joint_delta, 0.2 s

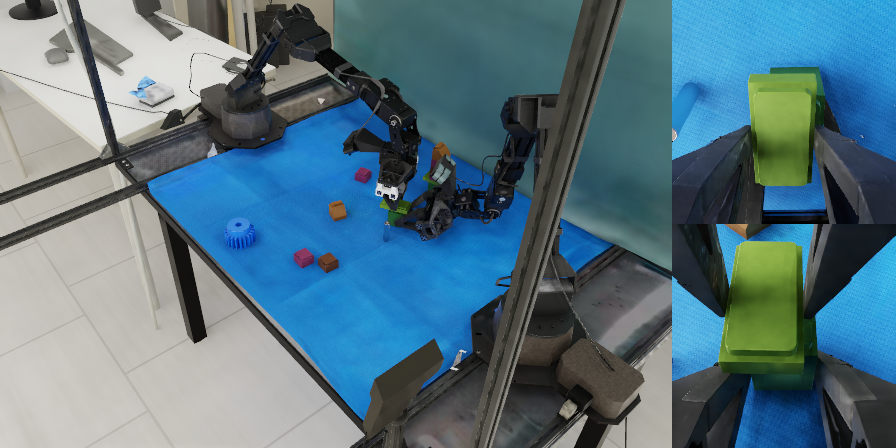R joints -35 27 44 -74 -59 21, 72 -62 18, -44 79 -43, 87 49 -1, 31. L joints 7 38 -22 -1 74 159, 59 -53 64, -2 0 -100, 88 47 -1, 31. Camera -711 -804 891, 48 60 -64, 78 -63 0

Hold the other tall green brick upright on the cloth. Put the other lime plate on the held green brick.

R497502495503499501485 L506493499503504492485
